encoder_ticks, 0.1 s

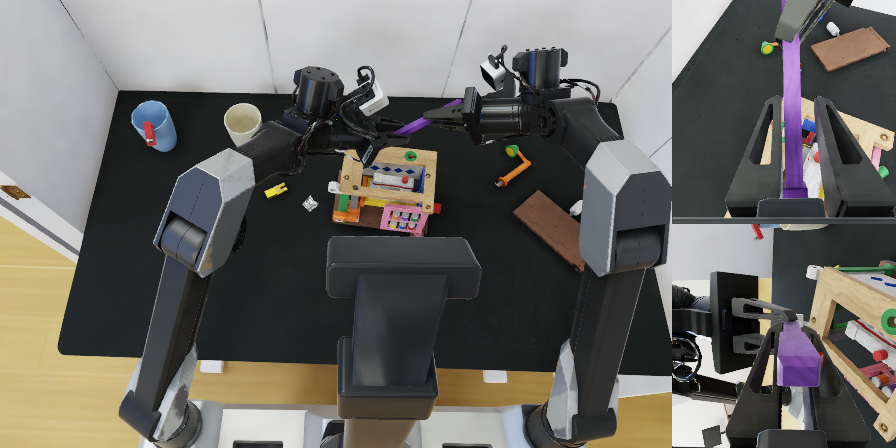R joints 10 118 -106 25 54 38, 466 -113 262, 23 89 -39, 3 -41 -91, 14. L joints -32 127 -106 1 -39 20, 449 -61 245, 22 -91 -35, -96 -26 8, 23. Camera -30 40 968, 39 1 -92, 1 -100 -1
2165,3390,847,2334,2663,2483,14,1685,3495,842,2058,1606,2280,23

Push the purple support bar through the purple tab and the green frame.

2165,3390,847,2334,2663,2483,0,1702,3462,883,2054,1596,2286,24
